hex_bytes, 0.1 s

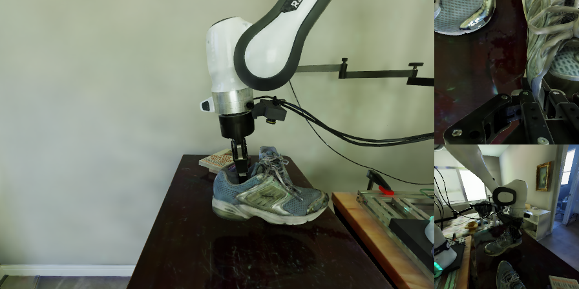R 64 259 495, 15 99 1, -5 2 -100, 14. Camera 377, 0 33 95, 100 0 0

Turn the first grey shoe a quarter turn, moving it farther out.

7E57CF7F97E68058E7FFF
